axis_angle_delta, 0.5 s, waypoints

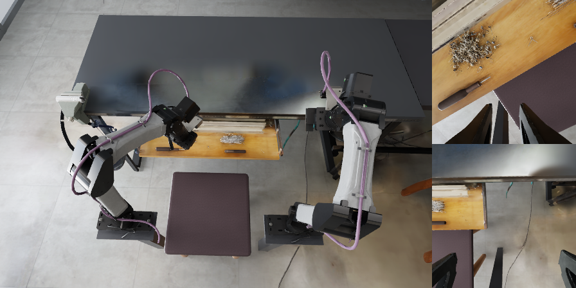R 275 -355 300, 46 -1 -89, 1 -100 2, 90. L 284 98 125, 21 -11 -97, -52 -85 -2, 25. Camera -160 -33 977, 46 2 -89, 3 -100 -1

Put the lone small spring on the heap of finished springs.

left position: 2.2 -6.7 -5.9; rotation: 0.11 0.35 -0.93 7.5; gripper: 2.4
